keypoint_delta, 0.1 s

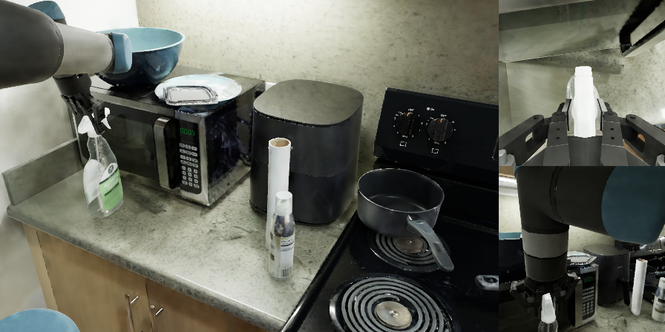R -383 459 1041, 15 97 21, 81 0 -58, 30. Camera 648, 0 48 88, 100 0 0

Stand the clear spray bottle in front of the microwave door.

R499509500525499484477499519
